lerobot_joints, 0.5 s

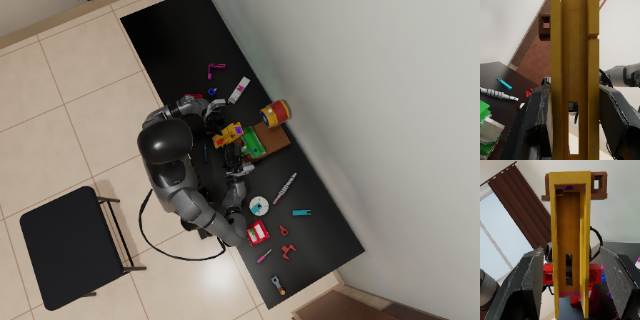R joints -40 -50 83 -13 94 -43 41, 214 17 193, 28 87 41, 83 0 -56, 47. L joints -6 39 8 -15 -65 39 -65, 217 72 194, 18 -94 29, -83 1 55, 35. Camera 87 -322 1257, 12 25 -96, 90 -44 0
{"right_j1.pos": -40.1, "right_j2.pos": -49.6, "right_j3.pos": 83.3, "right_j4.pos": -12.8, "right_j5.pos": 93.8, "right_j6.pos": -42.8, "right_j7.pos": 40.6, "right_grip.pos": 59, "left_j1.pos": -6.1, "left_j2.pos": 38.8, "left_j3.pos": 7.6, "left_j4.pos": -14.6, "left_j5.pos": -65.1, "left_j6.pos": 39.1, "left_j7.pos": -65.2, "left_grip.pos": 44}

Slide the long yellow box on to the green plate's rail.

{"right_j1.pos": -42.4, "right_j2.pos": -47.6, "right_j3.pos": 83.2, "right_j4.pos": -12.9, "right_j5.pos": 92.8, "right_j6.pos": -42.3, "right_j7.pos": 37.0, "right_grip.pos": 60, "left_j1.pos": -6.1, "left_j2.pos": 38.8, "left_j3.pos": 7.5, "left_j4.pos": -14.6, "left_j5.pos": -65.1, "left_j6.pos": 39.1, "left_j7.pos": -65.2, "left_grip.pos": 0}
